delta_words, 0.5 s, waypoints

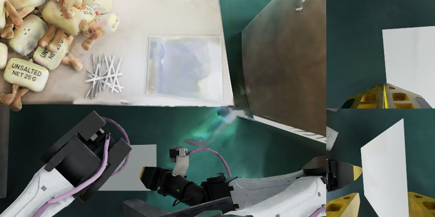R 224 947 -11, -56 74 38, 78 62 -6, 48. L 78 1027 4, 34 94 -3, 94 -34 -5, 0. Camera 710, 26 95 17, 96 -26 0

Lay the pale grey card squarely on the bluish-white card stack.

R left 4 up 1 near 1 tipleft 1 open 1 L right 1 down 4 near 1 cw 1
